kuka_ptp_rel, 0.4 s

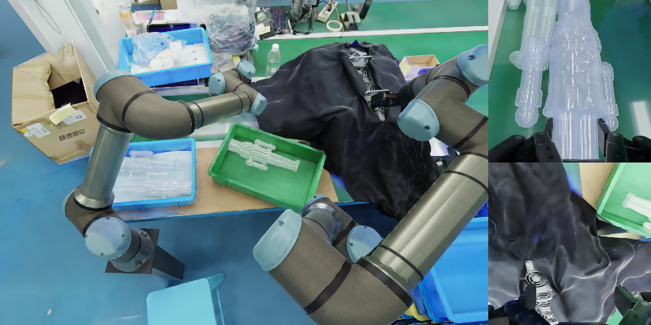R joints 46 -126 111 -94 -71 -40, 375 -440 406, 45 3 -89, 0 100 3, 88. L joints 49 -47 75 -97 -71 40, 625 133 24, -4 47 -88, 99 10 1, 49. Camera -165 -13 1011, 48 0 -88, 3 -100 2

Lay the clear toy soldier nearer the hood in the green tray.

L: PTP_REL {A1 -0.09, A2 -2.10, A3 -3.47, A4 5.64, A5 -0.19, A6 -0.52}
L: GRIP(8.6)
